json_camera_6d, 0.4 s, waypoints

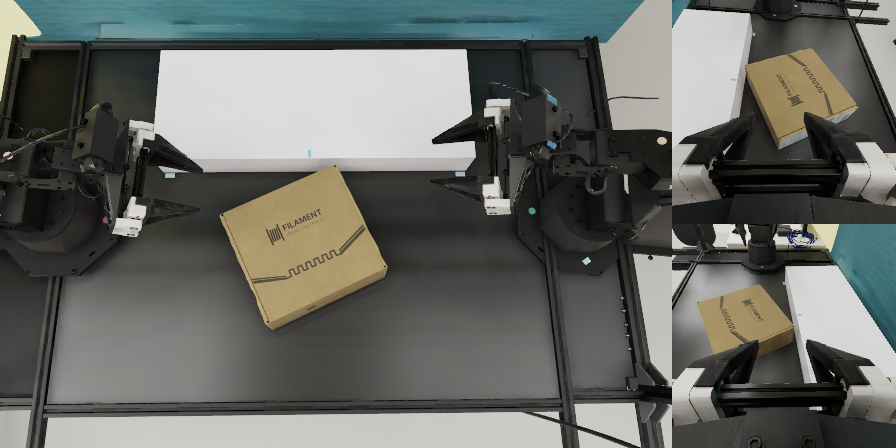R 151 -90 701, -93 0 37, 8 -97 21, 56. L -207 -51 702, 88 14 46, 1 95 -32, 56. Camera 863, 1 -25 -97
{"right": {"position": [0.151, -0.090, 0.701], "rotation": [-0.359, -0.229, -0.905, 0.081, -0.974, 0.214], "gripper": 0.056}, "left": {"position": [-0.207, -0.051, 0.702], "rotation": [0.479, -0.283, -0.831, 0.011, 0.948, -0.317], "gripper": 0.056}}

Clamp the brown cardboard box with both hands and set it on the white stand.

{"right": {"position": [0.116, -0.070, 0.758], "rotation": [-0.725, 0.008, -0.689, -0.151, -0.977, 0.148], "gripper": 0.056}, "left": {"position": [-0.208, 0.021, 0.744], "rotation": [0.814, -0.329, -0.479, 0.139, 0.911, -0.389], "gripper": 0.056}}
